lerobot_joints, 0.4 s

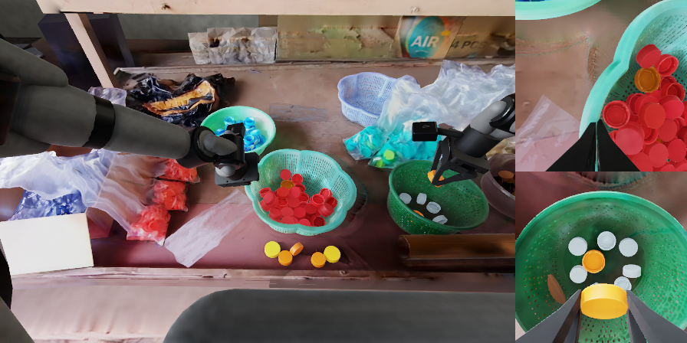R joints -60 77 -64 -105 17 32 -59, 456 -335 148, 6 16 -99, 94 -35 0, 35. L joints -76 38 -101 -92 123 5 18, 501 87 86, 46 -31 -83, -11 -95 30, 1. Torso joints 612. Base. Camera 62 59 564, 69 1 -72, 2 -100 0
{"right_j1.pos": -59.6, "right_j2.pos": 76.9, "right_j3.pos": -64.0, "right_j4.pos": -105.4, "right_j5.pos": 17.2, "right_j6.pos": 31.7, "right_j7.pos": -58.5, "right_grip.pos": 39, "left_j1.pos": -76.2, "left_j2.pos": 37.8, "left_j3.pos": -101.0, "left_j4.pos": -91.5, "left_j5.pos": 123.5, "left_j6.pos": 5.1, "left_j7.pos": 17.6, "left_grip.pos": 1, "t1.pos": 612.1, "forward.pos": 0.0, "left.pos": 0.0, "turn_left.pos": 0.0}

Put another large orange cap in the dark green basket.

{"right_j1.pos": -59.2, "right_j2.pos": 77.4, "right_j3.pos": -64.2, "right_j4.pos": -104.5, "right_j5.pos": 15.4, "right_j6.pos": 30.2, "right_j7.pos": -58.6, "right_grip.pos": 34, "left_j1.pos": -76.2, "left_j2.pos": 37.8, "left_j3.pos": -101.0, "left_j4.pos": -91.5, "left_j5.pos": 123.5, "left_j6.pos": 5.1, "left_j7.pos": 17.6, "left_grip.pos": 0, "t1.pos": 612.1, "forward.pos": 0.0, "left.pos": 0.0, "turn_left.pos": 0.0}
